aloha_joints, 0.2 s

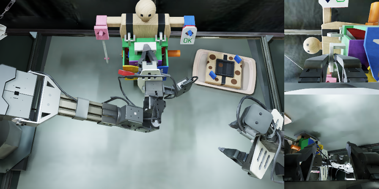R joints 29 -31 45 -40 60 76, -25 -184 202, 32 56 -77, -87 49 0, 60. L joints 1 34 1 91 91 -36, 226 19 209, 100 2 3, 3 -1 -100, 8. Camera -176 27 808, 40 0 -92, 2 -100 0
[0.024, 0.602, 0.015, 1.583, 1.580, -0.627, 0.12, 0.507, -0.539, 0.783, -0.703, 1.039, 1.325, 0.94]

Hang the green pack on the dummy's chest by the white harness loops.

[0.025, 0.627, 0.033, 1.589, 1.572, -0.659, 0.00, 0.507, -0.539, 0.783, -0.703, 1.039, 1.325, 0.95]
